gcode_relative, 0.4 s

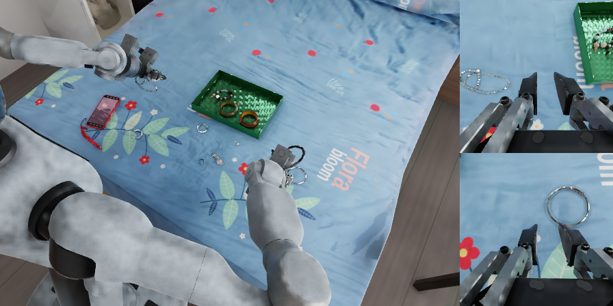R 538 -348 41, 58 1 -82, 0 -100 0, 28. L 599 222 140, 65 1 -76, 2 -100 0, 24. Camera -16 -500 1011, 45 30 -84, 56 -83 0

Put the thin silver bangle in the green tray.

T1 G91 G1 X23.0 Y-2.0 Z-15.4 A0.0 B0.0 C0.0 S28.9
T2 G91 G1 X0.0 Y0.0 Z0.0 A0.0 B0.0 C0.0 S23.9
